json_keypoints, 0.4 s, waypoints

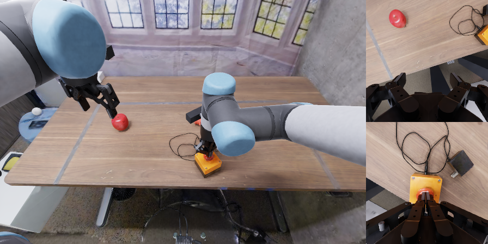R 382 -72 103, -1 -1 -100, 57 -82 0, 1. L 384 248 307, 0 0 -100, -34 -94 0, 85. Camera 41 8 630, 68 2 -73, 1 -100 -2
{"right": {"points": [383.5, -71.3, 222.6, 376.3, -63.3, 102.7, 388.3, -80.6, 102.6]}, "left": {"points": [383.5, 248.8, 426.5, 366.1, 199.0, 306.7, 401.6, 297.6, 306.4]}}

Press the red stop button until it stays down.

{"right": {"points": [383.2, -71.5, 230.7, 364.9, -46.9, 110.7, 399.8, -97.0, 110.6]}, "left": {"points": [382.9, 247.5, 426.6, 365.1, 198.1, 306.6, 401.0, 296.7, 306.5]}}
